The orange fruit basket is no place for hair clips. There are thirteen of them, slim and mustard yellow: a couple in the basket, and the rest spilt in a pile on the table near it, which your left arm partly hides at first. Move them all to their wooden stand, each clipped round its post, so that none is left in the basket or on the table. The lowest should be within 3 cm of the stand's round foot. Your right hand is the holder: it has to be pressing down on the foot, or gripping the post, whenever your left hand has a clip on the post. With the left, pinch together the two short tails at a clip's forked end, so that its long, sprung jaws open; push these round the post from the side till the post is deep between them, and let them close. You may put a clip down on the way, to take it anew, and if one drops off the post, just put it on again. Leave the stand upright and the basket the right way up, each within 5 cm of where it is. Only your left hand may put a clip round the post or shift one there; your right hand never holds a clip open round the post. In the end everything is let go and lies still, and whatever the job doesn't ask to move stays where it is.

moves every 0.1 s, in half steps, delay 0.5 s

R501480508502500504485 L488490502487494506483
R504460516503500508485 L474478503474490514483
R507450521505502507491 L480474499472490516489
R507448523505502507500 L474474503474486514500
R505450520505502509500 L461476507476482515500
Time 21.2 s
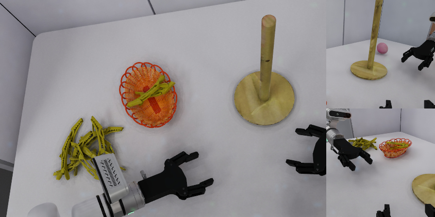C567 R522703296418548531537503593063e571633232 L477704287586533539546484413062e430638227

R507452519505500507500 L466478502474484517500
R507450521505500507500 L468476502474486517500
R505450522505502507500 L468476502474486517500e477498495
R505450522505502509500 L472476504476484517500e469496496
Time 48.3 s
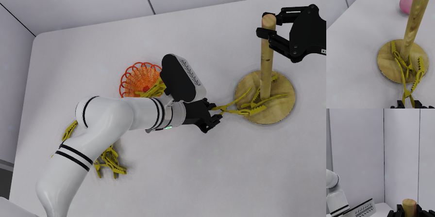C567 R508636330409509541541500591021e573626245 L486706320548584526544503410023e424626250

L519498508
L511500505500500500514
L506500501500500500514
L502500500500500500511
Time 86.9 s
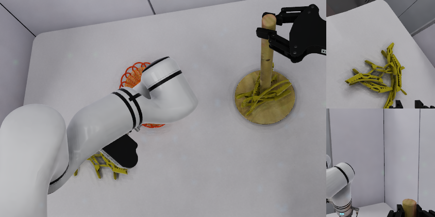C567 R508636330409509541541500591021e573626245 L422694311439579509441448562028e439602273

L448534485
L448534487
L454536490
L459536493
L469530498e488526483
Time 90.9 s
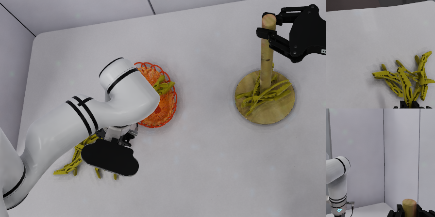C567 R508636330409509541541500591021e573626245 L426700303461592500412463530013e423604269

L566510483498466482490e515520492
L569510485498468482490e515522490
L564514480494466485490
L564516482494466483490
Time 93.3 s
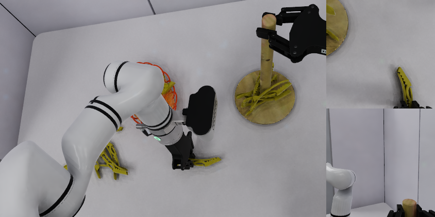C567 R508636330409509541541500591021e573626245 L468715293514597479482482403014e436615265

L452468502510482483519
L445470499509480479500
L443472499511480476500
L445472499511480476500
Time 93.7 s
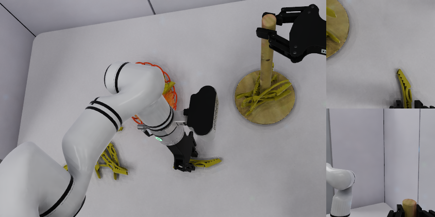C567 R508636330409509541541500591021e573626245 L469714293516597480482483403032e434615264

L447470499509478477500
L450470500509480477500
L469482498504488487500
L487496496
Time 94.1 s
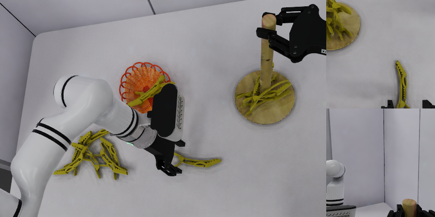C567 R508636330409509541541500591021e573626245 L462707294532594490490493401056e415619254

L504498498
hold
hold
hold
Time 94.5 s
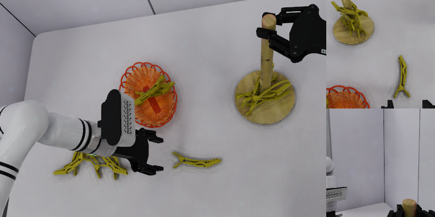C567 R508636330409509541541500591021e573626245 L452701294547588501502500400056e403620242

hold
hold
hold
hold
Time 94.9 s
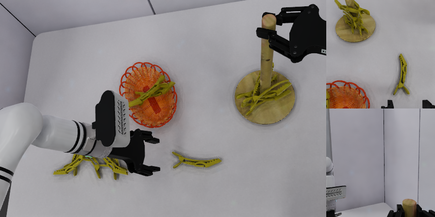C567 R508636330409509541541500591021e573626245 L451701294548588502504500400056e402620241

L512518500500502500495
L522536499502502500495
L528540498
L526538499500502500500
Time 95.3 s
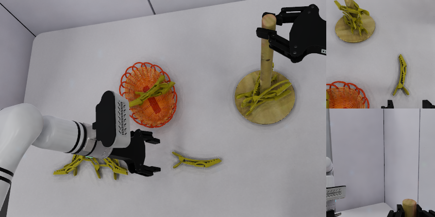C567 R508636330409509541541500591021e573626245 L451701294548588502504500400056e402620241

L520532499
L518524502
L514520502
L512518500
L510514501
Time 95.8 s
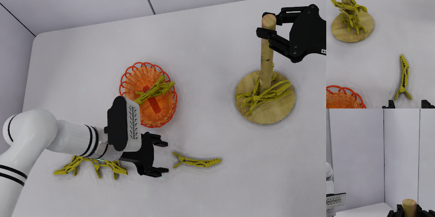C567 R508636330409509541541500591021e573626245 L455708294548588502503501400053e405622241

L506512499
L504508501500500500460
L502506500500500500460
L502502500500500500471
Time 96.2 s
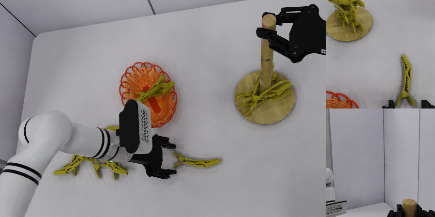C567 R508636330409509541541500591021e573626245 L458713294548588502502501400053e409624243

L500502500500500500489
L500500500500500500489
L500500500500500500489
L500494500
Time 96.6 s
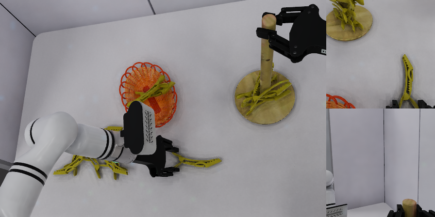C567 R508636330409509541541500591021e573626245 L459715294548588502502501400031e410625243

L500486500
L500468500
L496456499
L494472501
L494492501
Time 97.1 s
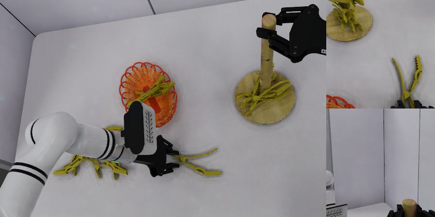C567 R508636330409509541541500591021e573626245 L460715294548588502502501400023e410625243

hold
hold
hold
L518462512
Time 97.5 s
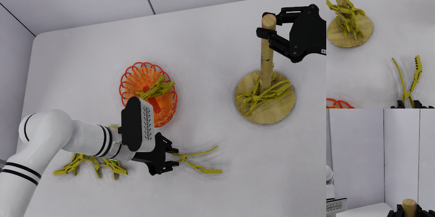C567 R508636330409509541541500591021e573626245 L460709294548588502502501400023e408624242

L536424526500496500490
L550422540502486500490
L550440540500476502490
L551460538500470500490
L553472537502468500490
L553486537502468498490
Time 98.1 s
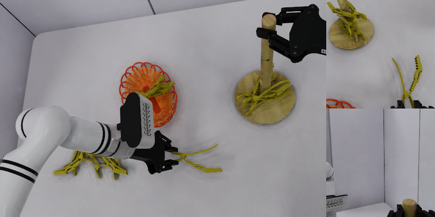C567 R508636330409509541541500591021e573626245 L462703295548588502504500400023e407623243

L557490539502468498490
L557494537501466496490
L561494536503468496490
L561498536502484498490
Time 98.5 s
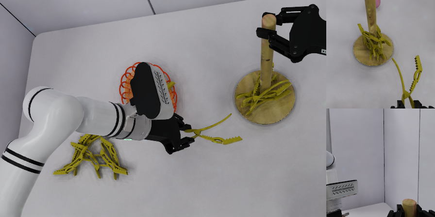C567 R508636330409509541541500591021e573626245 L472692304546588511525499403023e410621247

L565496538
L555496537
L551496532
L540498525
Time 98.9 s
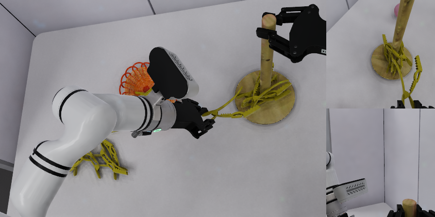C567 R508636330409509541541500591021e573626245 L481690311544587522547499412023e416624249

L533496520
L522498513
L517498510
L509498505500500500515
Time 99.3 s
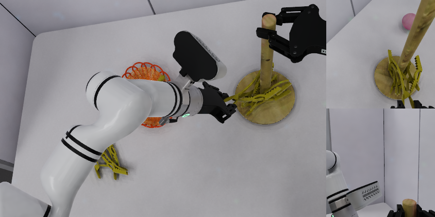C567 R508636330409509541541500591021e573626245 L493690319543587526554499416023e426623255

L506498501500500498515e497492506
L502500500500500498511
hold
hold
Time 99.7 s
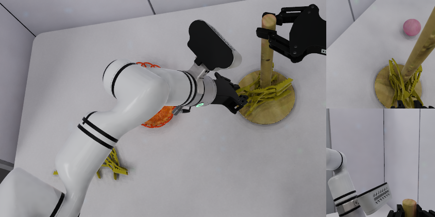C567 R508636330409509541541500591021e573626245 L498690323543587526553499415023e431621259

hold
hold
L491492495500500500509
L484482488500500500509
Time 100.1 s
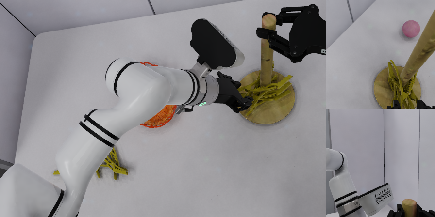C567 R508636330409509541541500591021e573626245 L500690323543586526553498415035e432620260

L469470482500500500506
L460464475
L472480485
L488496498
hold
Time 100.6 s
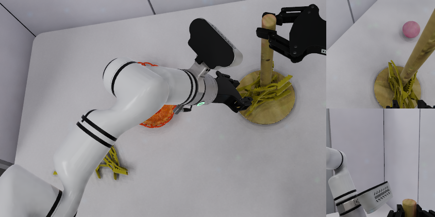C567 R508636330409509541541500591021e573626245 L499688322544586526553498415041e430620259

hold
L475502493504514512506
L452504486509526521506
L442502487511528523500
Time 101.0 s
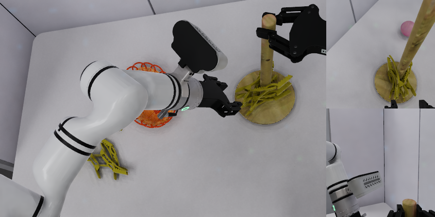C567 R508636330409509541541500591021e573626245 L494683319543586526553498415044e424620257

L440504486509530521500
L438504486507530521500
L440504488507530521500
L440504488507530521500
L440504486507530521500
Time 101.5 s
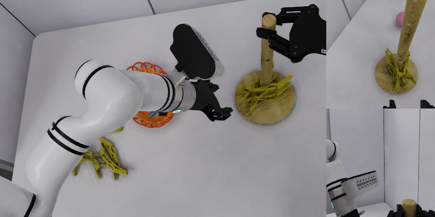C567 R508636330409509541541500591021e573626245 L488684317538589524542507410050e421619258

L440504486505530522500
L440504486505530522500
L440504486503532522500e481490494
L440504486503532520500e483492494
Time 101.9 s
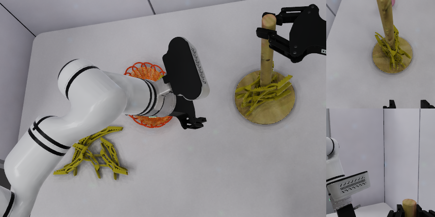C567 R508636330409509541541500591021e573626245 L476685314529593522518517403050e415615258

L442504485501530520500
L437504484501532520500
L442502485501532520500
L440504486499530520500
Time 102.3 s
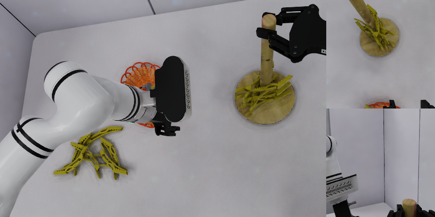C567 R508636330409509541541500591021e573626245 L463686311519596520491522403050e410612258

L442504485496532519500
L440502488496532519500
L440504486496532519500
L439504484496532519500
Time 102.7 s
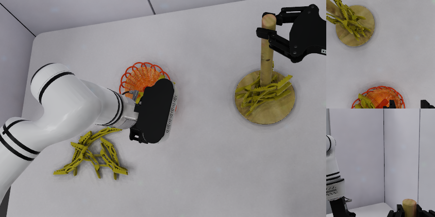C567 R508636330409509541541500591021e573626245 L451687308510598517464519409050e406609257

L442504485494532519500
L446502487494532519500
L467500492495518511500
L473500495495518511500e500500500
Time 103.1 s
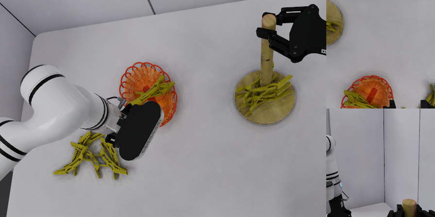C567 R508636330409509541541500591021e573626245 L439688305499599514440511420050e402605256

L471502494494526513500e500500502
L477502493495518509500
L479500495495518511500
L479500495494524513500
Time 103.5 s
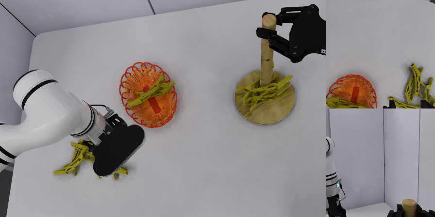C567 R508636330409509541541500591021e573626245 L428689302490599511423499436050e399602256

L484500498493520511500
L486500500493518511500
L488500498491522511500
L490500499493522509500
